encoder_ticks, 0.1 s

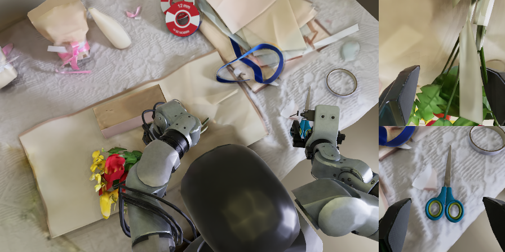R joints 37 -46 -14 -48 78 16 -50, 159 -310 89, 62 -45 -64, -59 -81 -1, 71. L joints -95 1 -100 46 -14 69 -72, 293 37 32, -4 31 -95, -100 -8 1, 61. Camera -2 105 961, 32 -18 -93, -49 -87 0
2472,1523,1892,1500,2931,2230,1477,71,969,2059,916,2572,1888,2831,1233,61

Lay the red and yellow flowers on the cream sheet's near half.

2472,1523,1892,1500,2931,2230,1477,70,918,2110,920,2470,1878,2877,1210,62
